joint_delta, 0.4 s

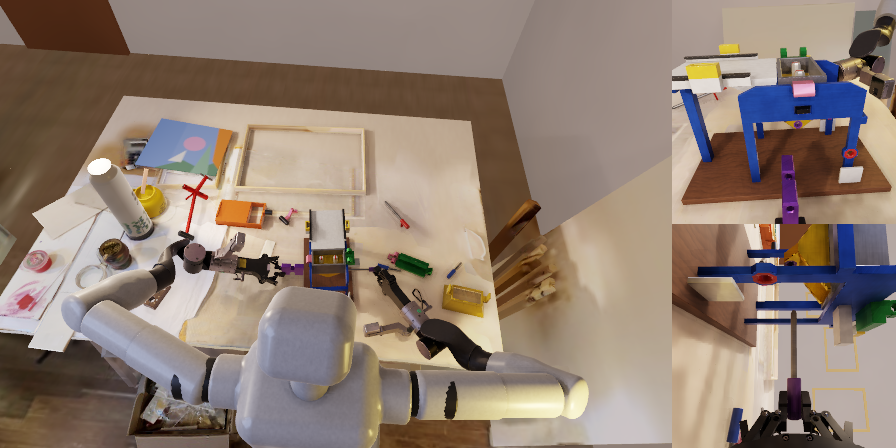R joints 35 80 -86 -123 -29 14 -36, 391 -153 74, 79 61 -1, 2 0 100, 12. L joints -92 67 126 -93 -70 -23 -48, 389 138 41, 10 -94 -34, -100 -9 -2, 14. Camera -195 -36 1152, 57 1 -82, 6 -100 3

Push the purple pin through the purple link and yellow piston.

R495492496508488505490488 L532485499522474459498486
